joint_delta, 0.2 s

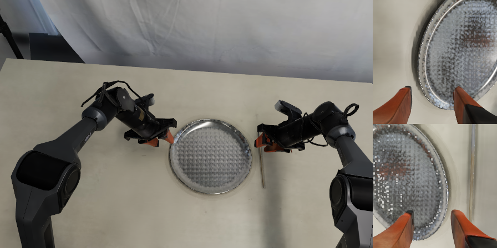R joints -8 120 -84 36 65 -18, 406 -213 95, 5 51 -86, -3 -86 -51, 39. L joints -14 120 -88 -35 61 -1, 394 84 96, -1 -50 -86, 7 -86 50, 39. Camera -14 7 911, 50 1 -87, 7 -100 3

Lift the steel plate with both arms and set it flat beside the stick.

done
